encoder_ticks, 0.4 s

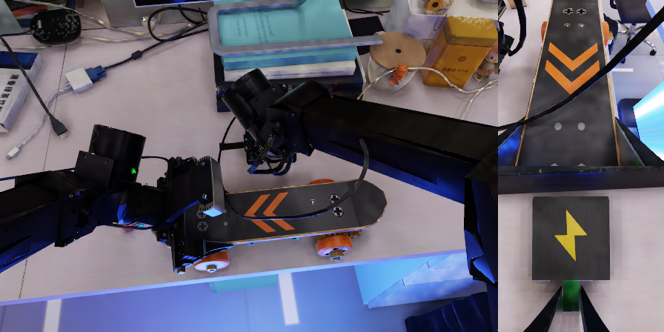R joints 33 126 94 -36 16 35, 439 -59 14, 43 -4 -90, -7 -100 1, 14. L joints -23 100 56 -14 46 53, 294 34 69, 0 -81 -58, -100 -1 1, 80. Camera 77 17 605, 49 -5 -87, -11 -99 0
2425,3485,3119,1640,2225,2446,14,1781,3189,2682,1887,2574,2650,80

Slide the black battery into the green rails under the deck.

2439,3336,3046,1558,2228,2457,0,1781,3189,2682,1887,2574,2650,39
